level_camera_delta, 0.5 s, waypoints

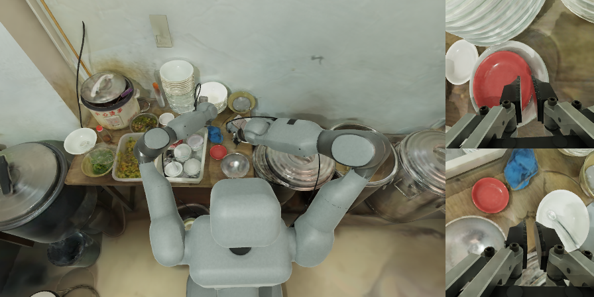R 47 967 661, -19 85 50, 58 -32 75, 12. L -192 1117 884, -36 81 47, 93 36 9, 11. Camera 1189, -1 85 52, 100 1 0

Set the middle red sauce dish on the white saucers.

R500500500500500500499 L489414460500506500501
